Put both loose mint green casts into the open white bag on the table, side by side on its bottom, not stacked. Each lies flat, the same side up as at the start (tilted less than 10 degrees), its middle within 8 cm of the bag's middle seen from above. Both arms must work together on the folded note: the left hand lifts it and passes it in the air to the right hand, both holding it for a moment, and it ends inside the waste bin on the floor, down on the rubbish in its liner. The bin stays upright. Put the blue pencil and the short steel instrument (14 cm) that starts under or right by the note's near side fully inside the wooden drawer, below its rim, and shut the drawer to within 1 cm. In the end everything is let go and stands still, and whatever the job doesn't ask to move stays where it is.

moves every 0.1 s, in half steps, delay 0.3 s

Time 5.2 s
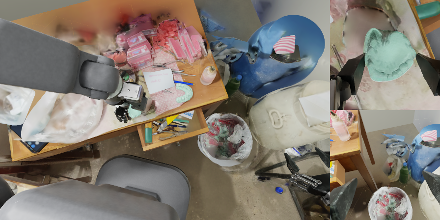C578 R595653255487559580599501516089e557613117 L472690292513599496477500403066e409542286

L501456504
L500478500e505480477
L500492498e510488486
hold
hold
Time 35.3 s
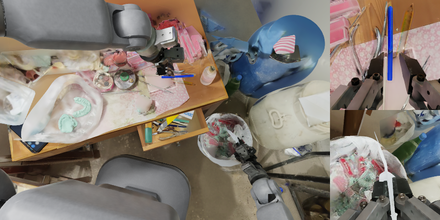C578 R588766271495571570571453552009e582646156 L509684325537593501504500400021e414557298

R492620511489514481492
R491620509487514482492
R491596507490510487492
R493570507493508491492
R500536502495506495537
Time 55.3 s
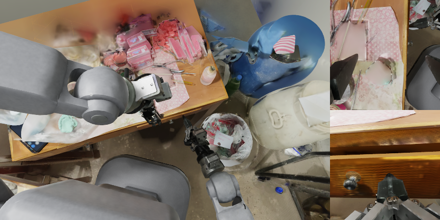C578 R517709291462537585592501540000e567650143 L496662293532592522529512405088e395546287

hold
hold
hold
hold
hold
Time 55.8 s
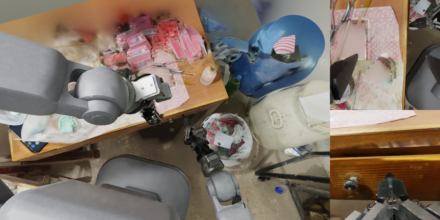C578 R517709291462537585592501540000e567650143 L496663293532592521529512405088e396545286

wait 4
R507492479502500498525
R513486455502500498525
R521486424498500500540
R528482407498500500540
R524488417498500498540
R516494435496500499540
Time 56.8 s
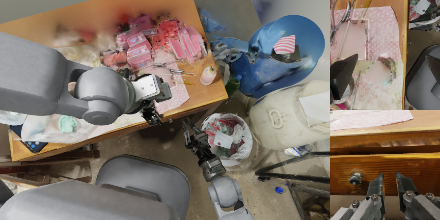C578 R519706286463536586592500540023e568645139 L496663293532592521529512405088e396545286

R509498466498500500532
R502500488500498500519
R502500498500498498508
hold
Re493502495
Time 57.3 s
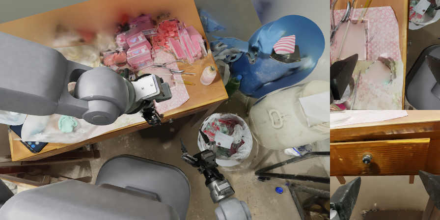C578 R523703271463536585592500540086e570629130 L496663293532592521529512405088e396545286

Re491504495
hold
hold
hold
hold
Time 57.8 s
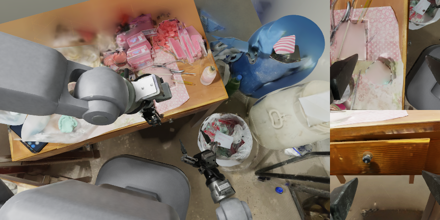C578 R523703271462537585591500540088e569629130 L496663293532592521529512405088e396545286

hold
hold
hold
hold
hold
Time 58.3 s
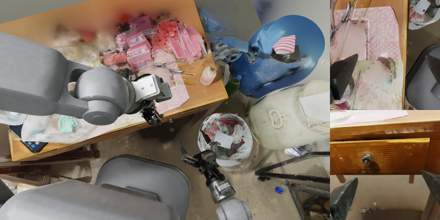C578 R523703271462537585591500541088e569629130 L496663293532592521529512405088e396545286

hold
hold
hold
hold
hold
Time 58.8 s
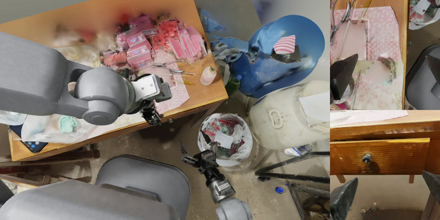C578 R523703271462537585591500540088e569629130 L496663293532592521529512405088e396545286

done
